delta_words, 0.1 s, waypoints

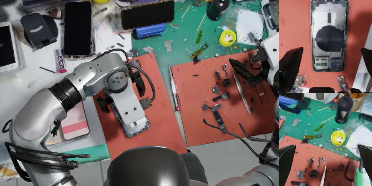R 250 770 229, -45 62 64, 85 7 53, 82. L -38 843 124, 10 96 -26, -90 -2 -44, 82. Camera 910, 0 99 17, 100 0 0

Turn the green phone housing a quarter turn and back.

L right 4 down 3 tipright 1
